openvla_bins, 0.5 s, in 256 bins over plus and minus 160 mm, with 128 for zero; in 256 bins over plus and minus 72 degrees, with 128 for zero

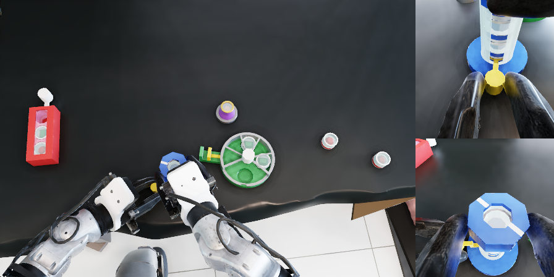R -56 54 663, -43 -58 69, 88 -44 18, 47. L -99 94 714, 72 -37 59, 61 75 -27, 16. Camera 723, 0 -35 -94

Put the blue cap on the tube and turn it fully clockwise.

128 128 128 128 126 124 7 128 127 128 129 127 128 116
